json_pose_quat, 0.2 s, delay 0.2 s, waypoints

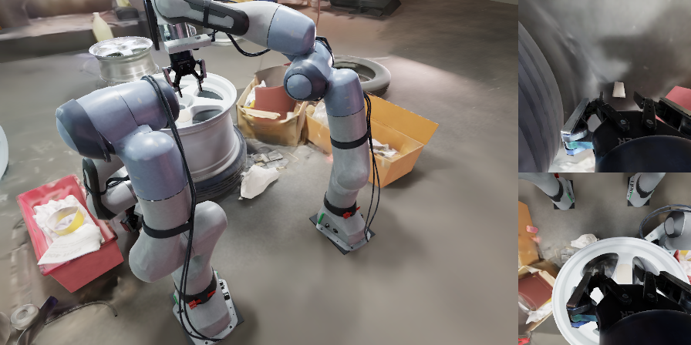R 444 72 480, -20 -2 -98, 0 100 -2, 70. L 369 382 35, 0 0 -100, -65 76 0, 71. Camera -443 348 922, 63 -39 -67, -53 -85 0
{"right": {"position": [0.444, 0.072, 0.480], "rotation": [0.103, -0.002, -0.995, 0.009], "gripper": 0.070}, "left": {"position": [0.369, 0.382, 0.035], "rotation": [0.000, 0.344, -0.939, 0.002], "gripper": 0.071}}

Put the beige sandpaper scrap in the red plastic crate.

{"right": {"position": [0.445, 0.072, 0.479], "rotation": [0.104, 0.000, -0.995, 0.011], "gripper": 0.069}, "left": {"position": [0.370, 0.388, 0.020], "rotation": [0.002, 0.357, -0.934, 0.000], "gripper": 0.055}}
